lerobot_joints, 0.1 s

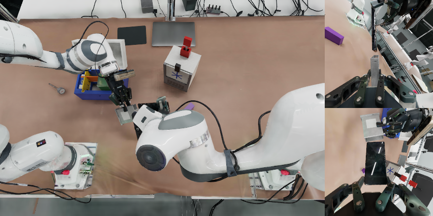R joints 46 11 41 -112 -46 107 10, 189 30 285, 57 -11 -81, 82 17 55, 72. L joints 28 20 -53 -132 -31 101 96, 232 223 188, -80 -36 -48, -60 45 66, 25. Camera -16 32 933, 31 2 -95, 0 -100 -2
{"right_j1.pos": 45.9, "right_j2.pos": 11.1, "right_j3.pos": 41.4, "right_j4.pos": -111.7, "right_j5.pos": -46.5, "right_j6.pos": 107.4, "right_j7.pos": 9.7, "right_grip.pos": 85, "left_j1.pos": 27.7, "left_j2.pos": 19.7, "left_j3.pos": -52.9, "left_j4.pos": -132.0, "left_j5.pos": -30.9, "left_j6.pos": 100.6, "left_j7.pos": 95.6, "left_grip.pos": 30}

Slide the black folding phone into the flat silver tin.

{"right_j1.pos": 46.7, "right_j2.pos": 12.7, "right_j3.pos": 41.2, "right_j4.pos": -110.2, "right_j5.pos": -47.9, "right_j6.pos": 106.5, "right_j7.pos": 10.3, "right_grip.pos": 37, "left_j1.pos": 27.8, "left_j2.pos": 19.7, "left_j3.pos": -52.9, "left_j4.pos": -132.0, "left_j5.pos": -30.9, "left_j6.pos": 100.6, "left_j7.pos": 95.6, "left_grip.pos": 0}
